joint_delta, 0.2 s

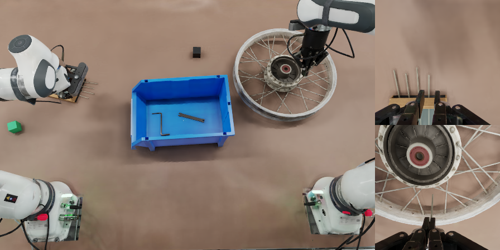R joints 5 10 5 -118 2 102 2, 434 -437 179, -45 -4 -89, 15 -99 -3, 2. L joints -17 0 6 -154 -12 160 108, 421 461 78, 5 -3 -100, -96 29 -6, 16. Camera -81 4 1065, 33 1 -94, -1 -100 -1

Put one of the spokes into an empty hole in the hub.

R504515501518478494499498 L501530499515491518530499
